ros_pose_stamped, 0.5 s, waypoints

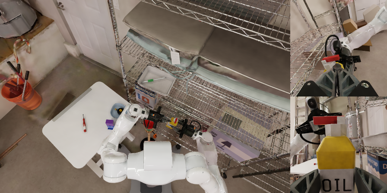R 321 -137 149, 39 90 19, 92 -39 -7, 46. L 303 -103 233, -17 -92 -36, -91 28 -31, 0. Camera -100 42 1297, 49 1 -87, 1 -100 -1
right_pose: {position: {x: 0.3213, y: -0.1371, z: 0.1490}, orientation: {x: -0.544, y: -0.331, z: -0.630, w: 0.444}}
right_gripper: {position: 0.0462}
left_pose: {position: {x: 0.3032, y: -0.1034, z: 0.2333}, orientation: {x: 0.416, y: -0.711, z: 0.430, w: 0.369}}
left_gripper: {position: 0.0000}

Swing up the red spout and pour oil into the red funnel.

right_pose: {position: {x: 0.3213, y: -0.1372, z: 0.1489}, orientation: {x: -0.543, y: -0.331, z: -0.630, w: 0.444}}
right_gripper: {position: 0.0000}
left_pose: {position: {x: 0.2955, y: -0.1346, z: 0.2215}, orientation: {x: 0.410, y: -0.718, z: 0.428, w: 0.365}}
